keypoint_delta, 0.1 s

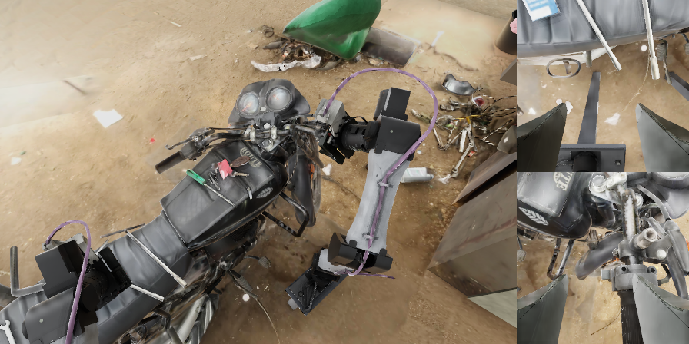R 182 596 444, -60 59 55, 45 -32 84, 58. L -347 713 100, -29 88 38, 78 -1 62, 62. Camera 960, 0 86 51, 100 0 0

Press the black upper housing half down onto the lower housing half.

R494488482509503510501497500 L500500500503500503496500497
